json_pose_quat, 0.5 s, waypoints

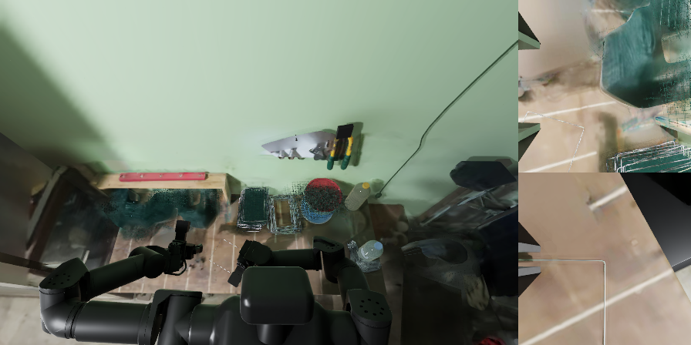R 252 96 41, 0 0 -100, 44 90 0, 15. L 291 343 175, 42 -5 -91, -10 -100 1, 70. Camera 21 23 1329, 49 3 -87, 4 -100 -1
{"right": {"position": [0.252, 0.096, 0.041], "rotation": [0.000, 0.227, 0.974, 0.001], "gripper": 0.015}, "left": {"position": [0.291, 0.343, 0.175], "rotation": [0.014, 0.975, -0.048, 0.215], "gripper": 0.070}}

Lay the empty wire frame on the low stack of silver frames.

{"right": {"position": [0.240, 0.103, 0.022], "rotation": [-0.002, 0.228, 0.974, 0.002]}}
